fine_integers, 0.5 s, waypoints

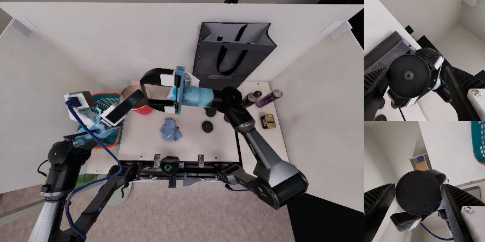R 280 79 415, 8 100 5, -32 7 -94, 73. L 262 98 433, 66 -74 14, -54 -33 77, 85. Camera 110 -25 690, 28 0 -96, 1 -100 0
28034,7919,41519,-14928,3096,2010,7341,26233,9825,43267,15303,451,11452,8486

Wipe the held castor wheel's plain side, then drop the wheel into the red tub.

28080,7908,41374,-14886,2992,2093,5498,26456,9839,42787,15490,504,11281,8655
